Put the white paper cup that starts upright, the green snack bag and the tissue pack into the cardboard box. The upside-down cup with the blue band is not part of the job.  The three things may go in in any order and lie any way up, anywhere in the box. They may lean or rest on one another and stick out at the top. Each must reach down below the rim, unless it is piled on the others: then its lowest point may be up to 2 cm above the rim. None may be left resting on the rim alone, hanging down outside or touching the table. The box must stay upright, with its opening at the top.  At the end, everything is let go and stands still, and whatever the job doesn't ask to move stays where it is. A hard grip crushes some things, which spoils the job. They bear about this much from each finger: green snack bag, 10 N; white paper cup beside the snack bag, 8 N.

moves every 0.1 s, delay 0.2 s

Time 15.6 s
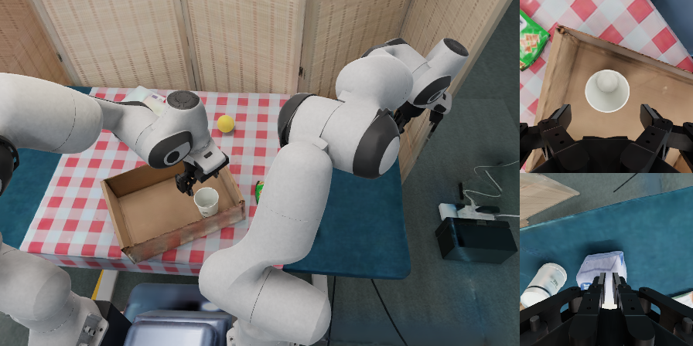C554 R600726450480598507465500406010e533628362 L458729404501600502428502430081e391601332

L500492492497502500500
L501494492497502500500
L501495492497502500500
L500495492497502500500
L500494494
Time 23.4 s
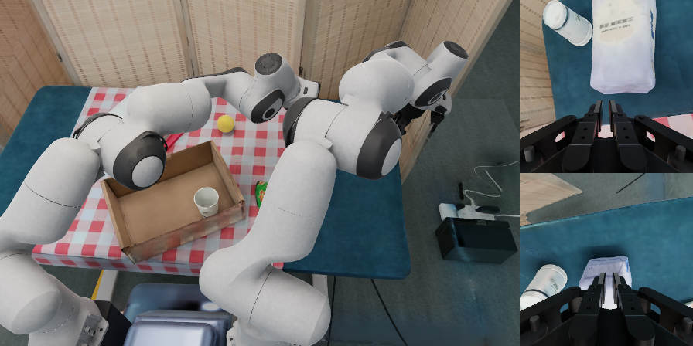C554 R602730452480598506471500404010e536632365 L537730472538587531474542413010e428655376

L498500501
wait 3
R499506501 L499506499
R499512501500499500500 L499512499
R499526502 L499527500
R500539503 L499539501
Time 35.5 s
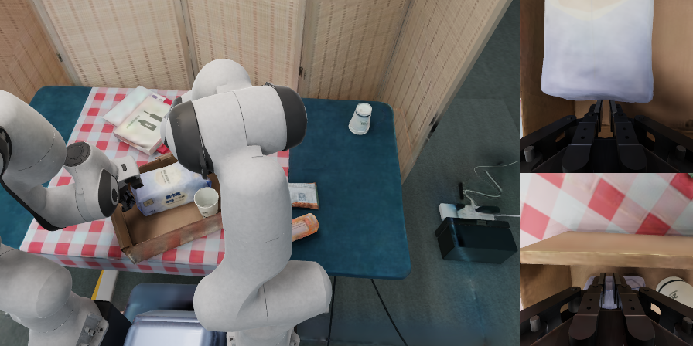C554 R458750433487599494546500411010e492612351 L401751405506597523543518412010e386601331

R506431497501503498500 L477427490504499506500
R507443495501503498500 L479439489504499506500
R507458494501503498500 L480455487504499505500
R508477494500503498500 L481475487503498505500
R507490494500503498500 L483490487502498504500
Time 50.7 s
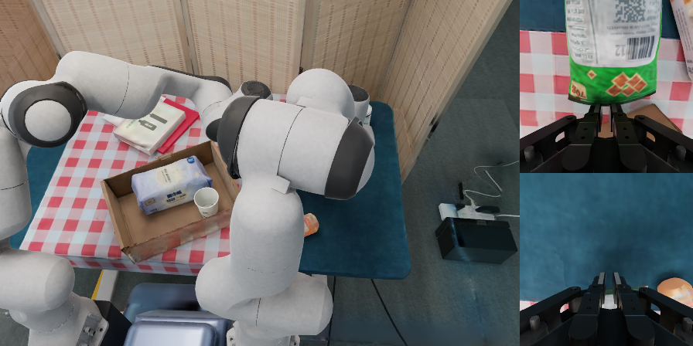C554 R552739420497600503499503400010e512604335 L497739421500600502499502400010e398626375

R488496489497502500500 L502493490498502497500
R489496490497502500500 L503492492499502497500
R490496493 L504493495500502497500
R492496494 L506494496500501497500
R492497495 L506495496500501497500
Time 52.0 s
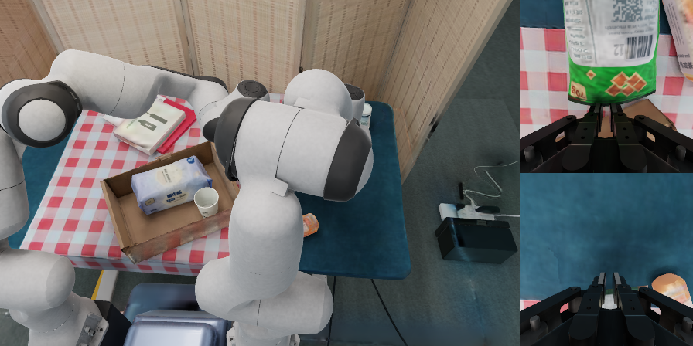C554 R550738418498600500499500400010e511603334 L494738419500600499499499400010e396624373

R457479507499496501500 L472479498502495497500
R455479508500495500500 L471479497502495497500
R452478509500495500500 L468479496502494497500
R460482507500496500500 L476483496503496497500
R458484507499496501500 L474485497503495496500
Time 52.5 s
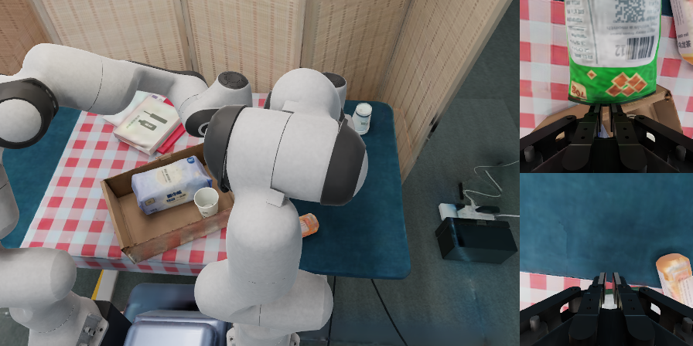C554 R536731422498600500507500400010e508602330 L480731420499600498507498400010e389616366

R456486508499495501500 L473486496503495496500
R451487510499494500500 L469486497503494496500
R459489509499496500500 L476488499503495497500
R457491511499496500500 L474490500504495497500
R456493511499495500500 L474492499504494497500
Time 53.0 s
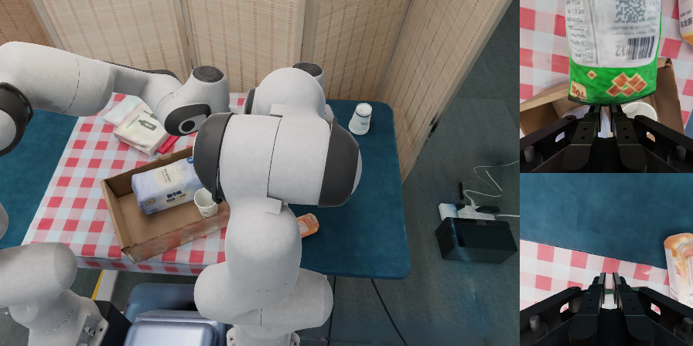C554 R522727426498600500515501401010e505601327 L467727419500600497515497401010e385609356

R451494513499494500500 L470493499504494497500
R459496511499496500500 L477494500504495497500
R456498513499496500500 L475494501504495497500
R455500514499495500500 L474494502505494497500
R450501516499494500500 L470494502505494498500
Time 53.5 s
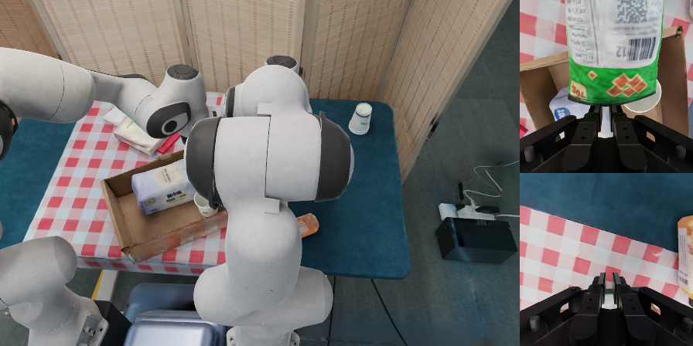C554 R508725429498600500523501403010e503601328 L454727419500600497523497403010e384604345

R458502514498496500500 L477494503505495498500
R456503515498496500500 L475495504506495499500
R455503516498495500500 L475495504506495499500
R450504517498494500500 L470495505505494498500
R457504515498496500500 L477495506505496499500
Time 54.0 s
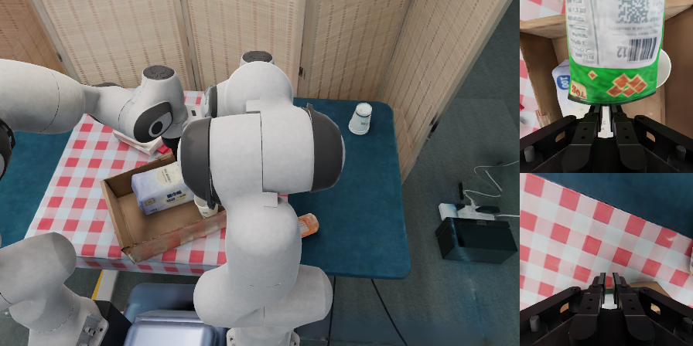C554 R495725433498600500531501405010e500602331 L441727418501600496530496405010e387601335

R454504513499497500500 L474494505505496499500
R453504511499497500500 L472495503505496499500
R450504510499496500500 L470495502505495498500
R446504504499497500500 L465495498505496498500
R444505499498498500500 L463495494506497499500
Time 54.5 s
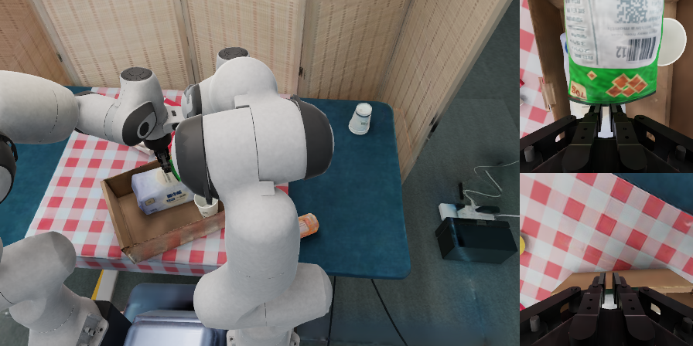C554 R480725436498600500538501407010e497603334 L428727417501600496537496407010e391601327

R450505496 L468495493506498499500
R452506491 L469496490506500500500
R453508487 L470497487505501500500
R458511487 L475501487505501499500
R462515488 L479505489505501499500
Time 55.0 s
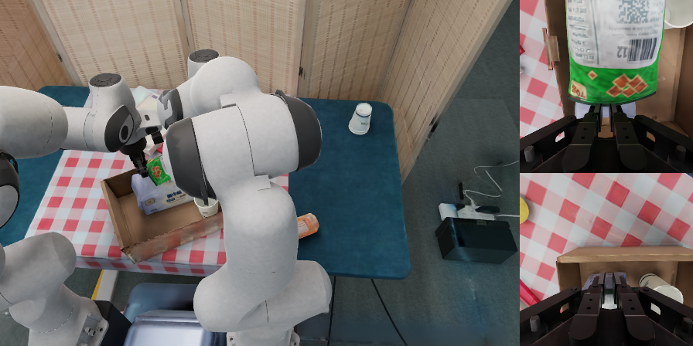C554 R465726434498600499540500409010e494604336 L413728414502600497541496409010e394600319

R472519491 L488509493505501499500
R479522495 L495512497504502499500
R486523499 L502513501504502499500
R490524502 L507514504503502498500
R492521504 L509513505503501498500
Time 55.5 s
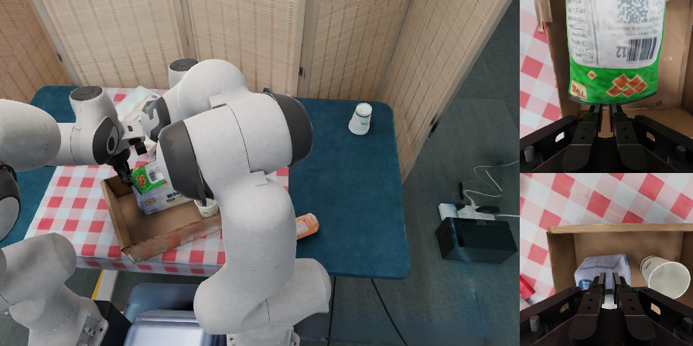C554 R455731429499600497541498409010e492605338 L403733409501600499541499409010e394601315

R493518505 L511513505502502498500
R494513505 L510509505
R494509505 L509506506
R497505507502501502500 L506503506
R499504508503501502500 L503501505
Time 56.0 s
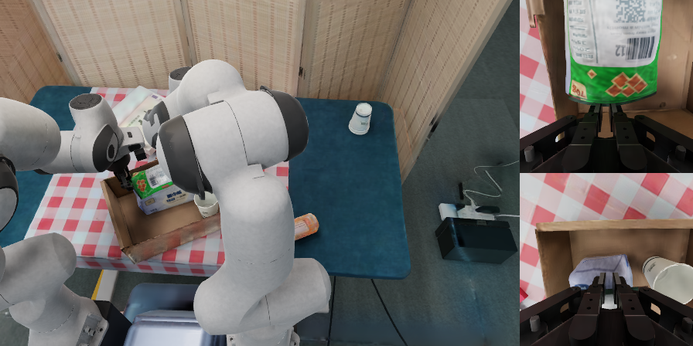C554 R454736429499600497541497409010e491606341 L403737408502600499541499409010e393600318

R503503509502501501500 L500501504
R507503510 L496501502
R509503510 L494500501
R510503511 L492499500
R510496511 L493492500
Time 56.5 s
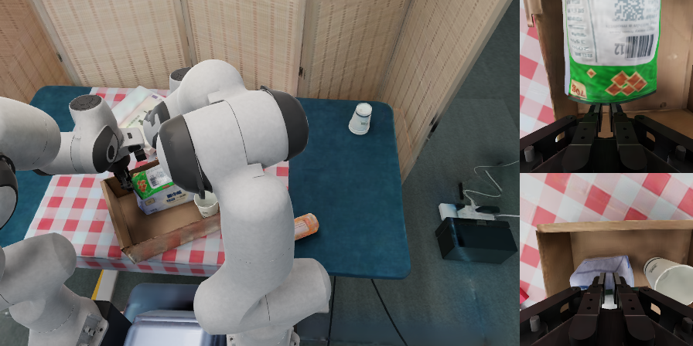C554 R455737429499600497540498409010e491606341 L403737408502600499540499409010e393600318

R510489511 L493485500
R510473511 L493470498
R511458510 L494456496
R511441509501499501540 L495439496501501501540
R511429508501499501540 L496427497502501501540
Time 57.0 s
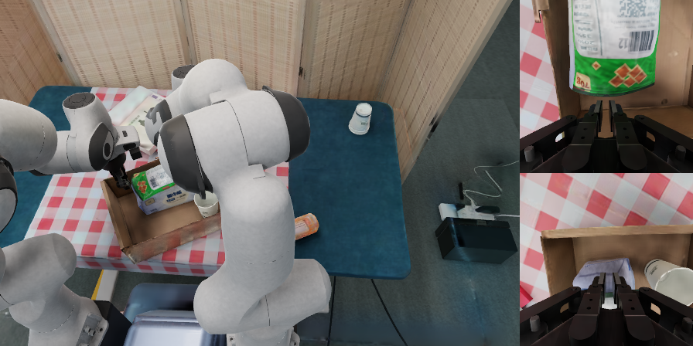C554 R456733431499600498539498408010e492605338 L400733408503600500540498409010e394601313

R510428506501499502540 L497424497502501501540
R509431504501500502540 L498427496502501500540
R508448503500500502540 L498443495501501500540
R507463503500499502540 L498458495501501500540
R506481503499499502534 L498475495500501500538
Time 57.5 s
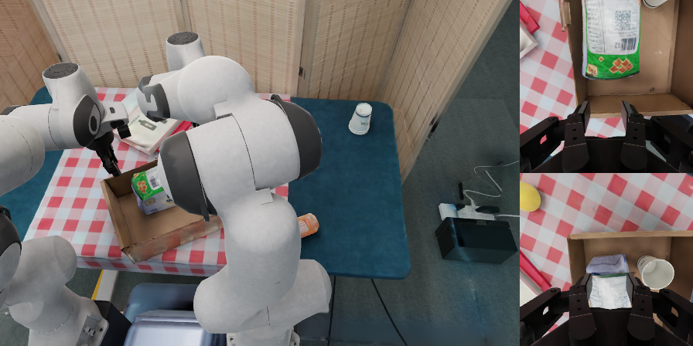C554 R458709432499600500539500408051e494601329 L399710408503600501541500409047e399604297

R506492504499499502525 L498487496499501500530
R506498504499499502516 L498493496499501500521
R505499505499499502507 L499495497498502500512
R505499505 L499495497
R505499505 L499495497
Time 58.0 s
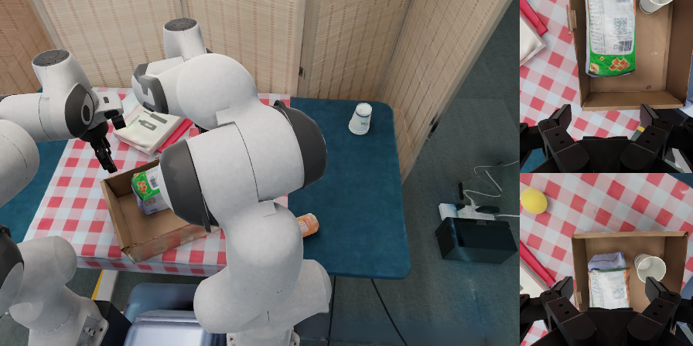C554 R458704432499600500540500408085e495601325 L399705408502600502541501409083e400606292

R505499505 L498496499
R503499504 L499497500
R500500503
R498501502
R498501501
